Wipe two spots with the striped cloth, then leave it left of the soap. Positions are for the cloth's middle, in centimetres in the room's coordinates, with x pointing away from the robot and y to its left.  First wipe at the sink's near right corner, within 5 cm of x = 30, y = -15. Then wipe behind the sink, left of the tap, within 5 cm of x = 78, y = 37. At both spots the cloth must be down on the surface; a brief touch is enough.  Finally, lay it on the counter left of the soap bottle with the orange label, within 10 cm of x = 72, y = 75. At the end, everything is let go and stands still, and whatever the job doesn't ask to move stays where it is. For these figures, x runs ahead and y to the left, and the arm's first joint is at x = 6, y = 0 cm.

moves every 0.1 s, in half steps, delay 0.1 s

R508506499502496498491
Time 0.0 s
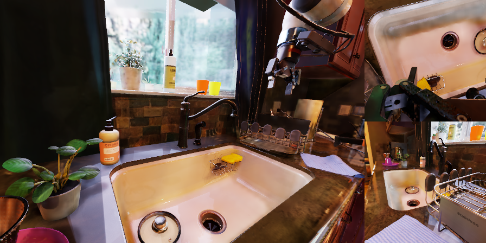C512 R590499391485597483407480469090e654423295

R516512498502492498491
R543528494507482495485
R566540494509474493492
R557532494509478495494
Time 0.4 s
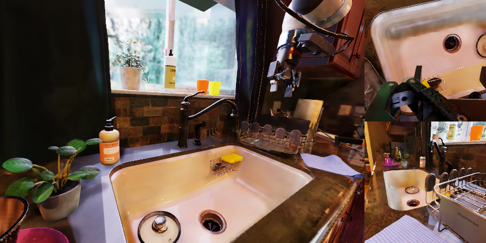C512 R593501390488598482408482465075e654423294

R566536492510476498491
R572538491515472496491
R576540489515470496494
R581544486517468496492
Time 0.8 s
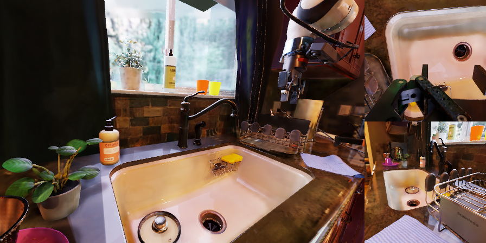C512 R602507390494598484413487453063e656424292

R583546484517466494492
R579546485517468496494
R581548486517466496492
R583548486517466496492
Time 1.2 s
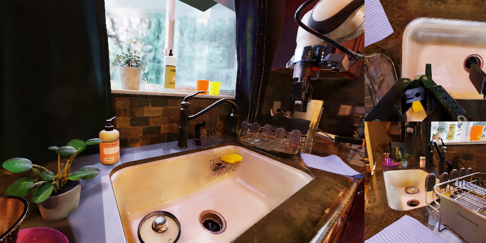C512 R615516388501599489422494437053e661427285

R579546487517466496494
R579546485517466496494
R579548485517464494494
R575546487515466496495
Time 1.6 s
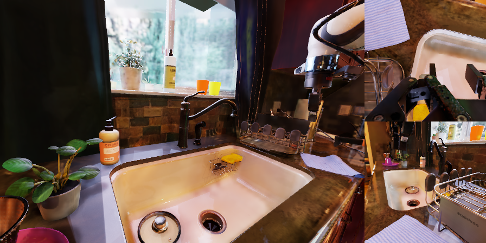C512 R627523386506600495434500425040e664430279

R572550489515470496500
R572554491514472498500
R566552492512476500500
R564558493512482502500
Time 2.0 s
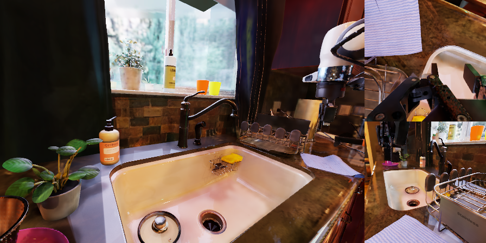C512 R637531385509600499443505418040e666432274

R561562497510488501500
R555560498508490501500
R553564500506492501500
R552564502506494501500
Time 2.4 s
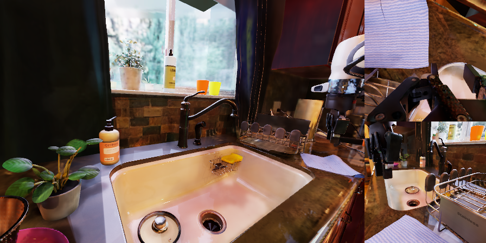C512 R646540384510600502448507415040e666434271

R550564503
R538548506e497488520
R534542505e500488524
R527536508
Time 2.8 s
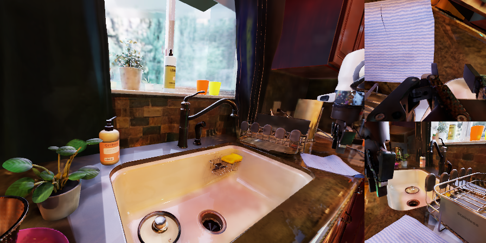C512 R653548383510599504449508415040e665433273

R525532508
R523530507
R523526507
R521522505
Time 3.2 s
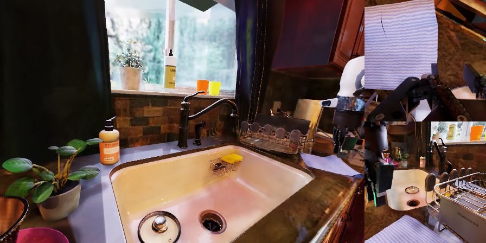C512 R656553383509599504449508414040e664431276

R518516505
R515514506
R515514506e508498511
R517516507e508498513
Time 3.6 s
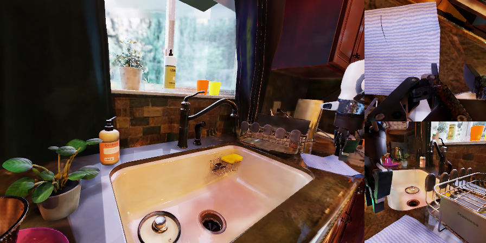C512 R658555383510599503449508414040e664430278

R513514506
R505510507
R501506506
R499504506
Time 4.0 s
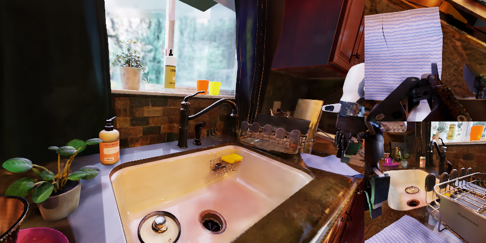C512 R660557383510599503449508415040e664430279

R499502508
R499502508
R497500506
hold
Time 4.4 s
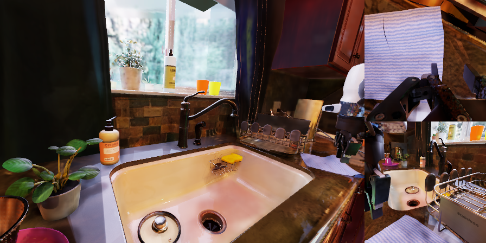C512 R660557384509599504449509414040e664429280

hold
hold
hold
hold
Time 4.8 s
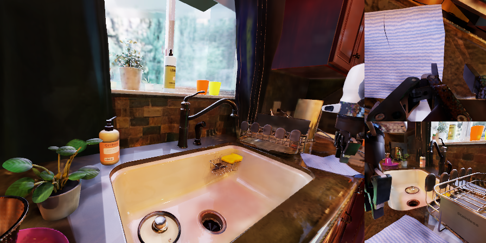C512 R659557384509599505450509414040e665429280

R497510506
R492520511
R487536518
R485546522498500500500
R487548522
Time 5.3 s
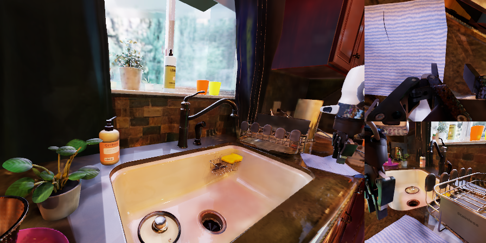C512 R658560386508599506451509413040e664428284

R493544519
R499538518496504497500
R504528517496504497500
R506524513498506498500
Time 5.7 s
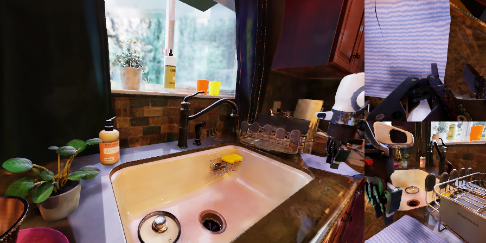C512 R655566387507600506452508412040e662425295

R506520511498506498500
R505520509498506498500
R505514509498506498500
R503514509e500498530
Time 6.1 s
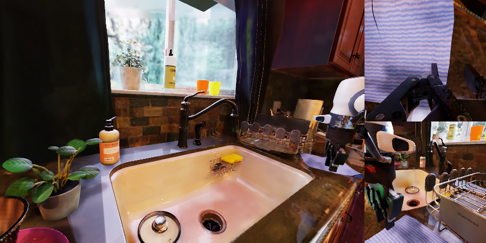C512 R656569388507600505452508412040e661424300

R503512509e502498531
R503508509500506498460
R505504509500504498460
R505502509500504498463
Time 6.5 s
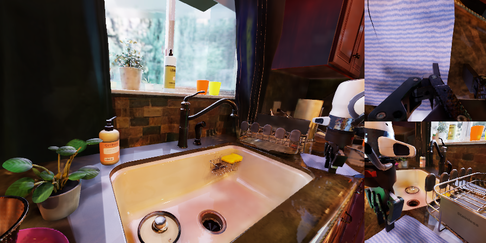C512 R655571388507600505452508412032e661423303

R505500509501504496473
R505500507501504496482
R503500507500504498491
R503500507498504498491
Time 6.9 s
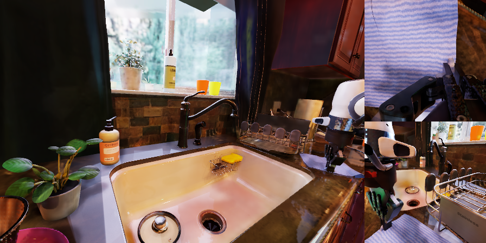C512 R656571388508600505452508413009e661423304

R501500504500504498491
hold
hold
hold
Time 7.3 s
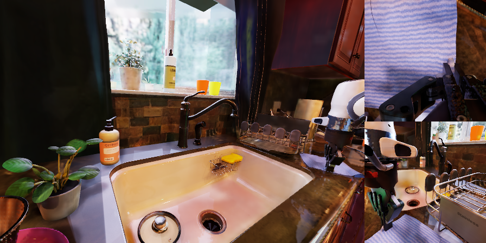C512 R656571389508600505450508414009e660423305

hold
hold
hold
hold
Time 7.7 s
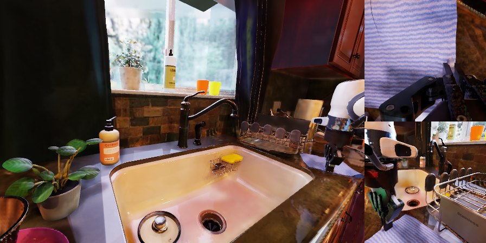C512 R656571389508600505450509414009e660423305

hold
hold
R498498498498504500491
R493496495498506502491
R479494491493516503491
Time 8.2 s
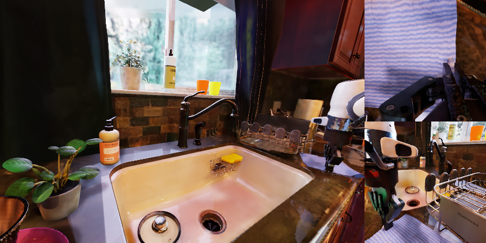C512 R656571389509599505450509414009e660423305

R466490485491526505491
R448486480489536504491
R435482478487542506491
R427480475489546506491
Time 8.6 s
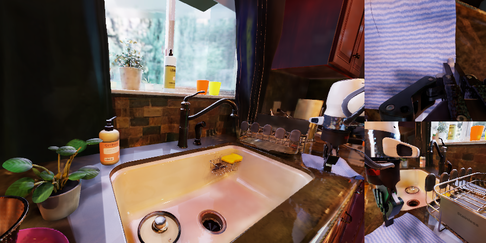C512 R652571388508600501439506421009e659423305

R425480475491548507491
R427482473493548505491
R427484471493550505491
R428486469495550503491
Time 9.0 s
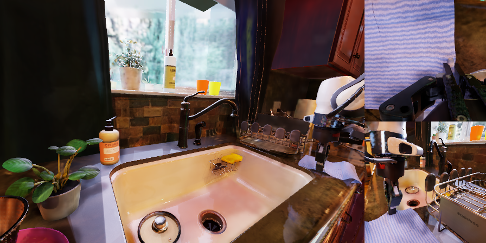C512 R642570386507600496422503438009e658423305

R426488469495550503491
R426490469497548504491
R430492467497544504491
R440494469497536504491
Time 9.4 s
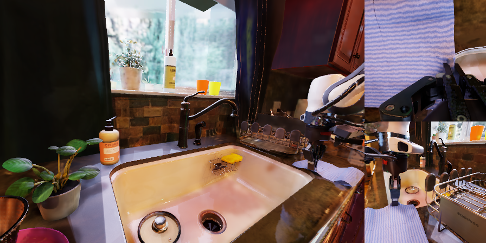C512 R632569384506600495409504459009e656423305

R448494472497530504491
R455494475497524504491
R463496476497520504491
R467496477497516504491
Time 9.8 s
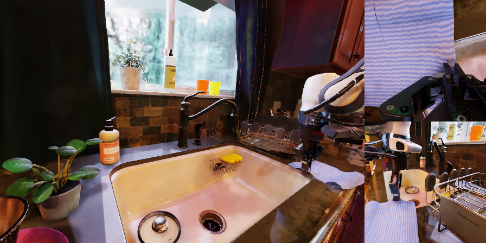C512 R625568382506600495404504473009e655422305

R471496479497514504491
R475498480497512504491e517502494
R475498480497512506491e517502496
R474498482497512506491
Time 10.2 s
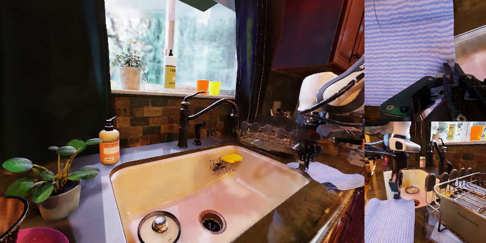C512 R622568381505600496402504480009e655422306

R478498483497510506491
R484498485497506506491
R488498486497504506491
R490498486497504506491
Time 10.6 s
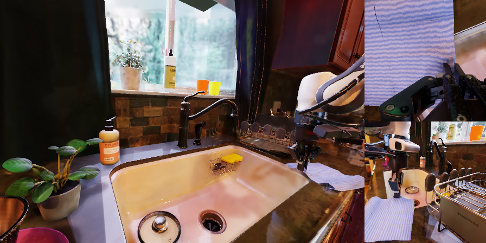C512 R620568381505600496402505483009e655422306

R490498486497502506491
R490498486497502506491
R492496489
R496496489
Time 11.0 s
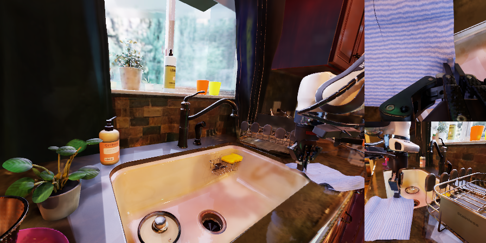C512 R620568380505600495401504484009e655422306

R497496493
R499496494
R501496496
hold
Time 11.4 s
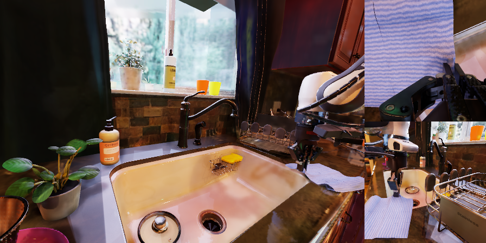C512 R619568379503600495401502485009e656423305

hold
hold
hold
hold
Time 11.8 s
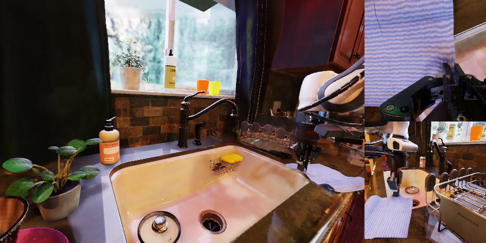C512 R619568379503600495401502484009e657423304

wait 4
R500494502
R498486502
R494464501502500500491
R488442500504500503491
R479410495507500505491
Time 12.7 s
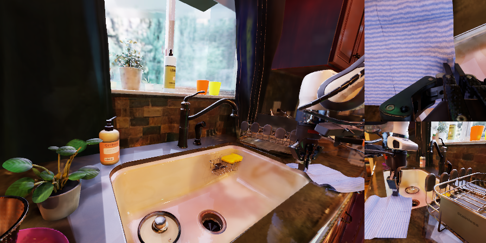C512 R619566378503600494401502484009e659423302

R473388492509502505491
R466366487511502508491
R464352485513504508491
R452356483515504508491
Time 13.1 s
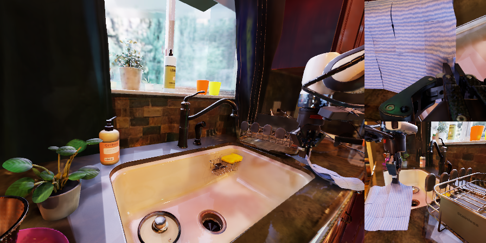C512 R616551378500600495402500483009e667427290

R442366481515504508491
R422392480511504510491
R408412480509504509491
R401442483507506507491
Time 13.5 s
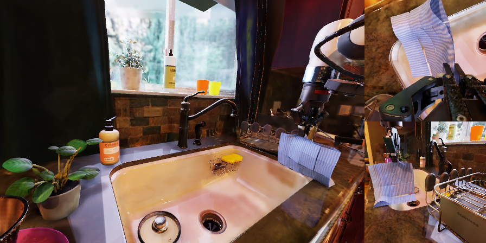C512 R605530374493600501402493482009e677435278

R401462487503506505491
R402476490503506505491
R400486495501506504491
R395490501503506505491
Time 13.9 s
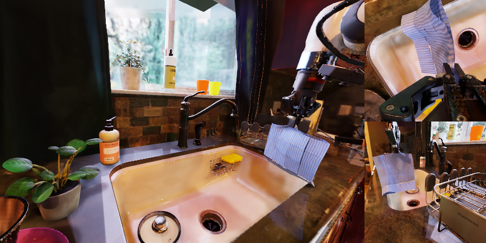C512 R591524370487599502402488482009e679435281

R393494502503506505491
R416500508504506503491
R416500508502506502491
R408498507503506505491
